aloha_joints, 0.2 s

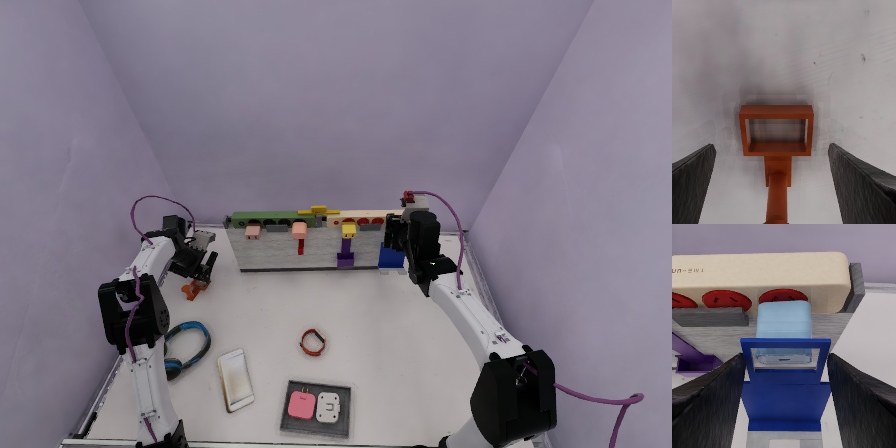R joints 13 96 81 -4 8 3, 514 -212 274, 94 7 -32, 7 -100 -2, 56. L joints 15 137 117 -54 9 30, 492 430 40, 32 -8 -94, -28 -96 -2, 80. Camera -46 -24 880, 69 -1 -72, 1 -100 3
[0.258, 2.388, 2.049, -0.945, 0.151, 0.531, 0.92, 0.225, 1.680, 1.420, -0.073, 0.139, 0.051, 0.64]

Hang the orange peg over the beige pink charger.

[0.258, 2.388, 2.049, -0.945, 0.151, 0.531, 0.92, 0.231, 1.704, 1.340, 0.066, 0.154, 0.020, 0.18]
